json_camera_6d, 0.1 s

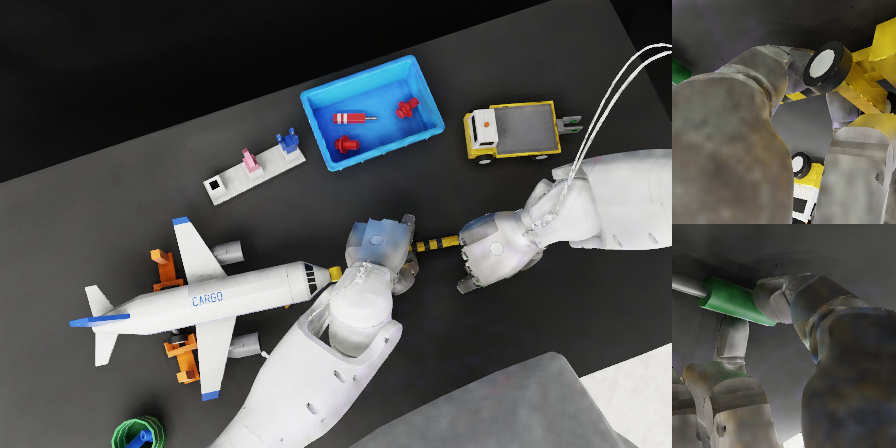R 225 83 990, 1 29 96, 99 -16 4, 12, tips -38 -89 192, -35 -106 191, -19 -80 96, 0 -82 92, 20 -87 81. L 117 39 1001, 35 13 93, -18 -96 20, 11, tips -39 91 191, -38 109 193, -17 78 100, 1 80 93, 21 83 84. Camera 998, 0 -20 -98
{"right": {"position": [0.225, 0.083, 0.990], "rotation": [-0.170, -0.944, 0.283, 0.985, -0.165, 0.043], "gripper": 0.012, "thumb": [-0.038, -0.089, 0.192], "index": [-0.035, -0.106, 0.191], "middle": [-0.019, -0.080, 0.096], "ring": [0.000, -0.082, 0.092], "little": [0.020, -0.087, 0.081]}, "left": {"position": [0.117, 0.039, 1.001], "rotation": [-0.921, 0.234, 0.312, -0.177, -0.964, 0.199], "gripper": 0.011, "thumb": [-0.039, 0.091, 0.191], "index": [-0.038, 0.109, 0.193], "middle": [-0.017, 0.078, 0.100], "ring": [0.001, 0.080, 0.093], "little": [0.021, 0.083, 0.084]}}

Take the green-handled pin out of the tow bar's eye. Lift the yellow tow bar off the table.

{"right": {"position": [0.226, 0.085, 0.990], "rotation": [-0.169, -0.945, 0.282, 0.986, -0.164, 0.041], "gripper": 0.000, "thumb": [-0.038, -0.088, 0.192], "index": [-0.036, -0.106, 0.191], "middle": [-0.019, -0.080, 0.096], "ring": [0.000, -0.082, 0.092], "little": [0.020, -0.088, 0.081]}, "left": {"position": [0.117, 0.039, 1.001], "rotation": [-0.921, 0.233, 0.313, -0.176, -0.964, 0.200], "gripper": 0.000, "thumb": [-0.039, 0.091, 0.191], "index": [-0.038, 0.109, 0.193], "middle": [-0.017, 0.078, 0.100], "ring": [0.001, 0.080, 0.093], "little": [0.021, 0.083, 0.084]}}
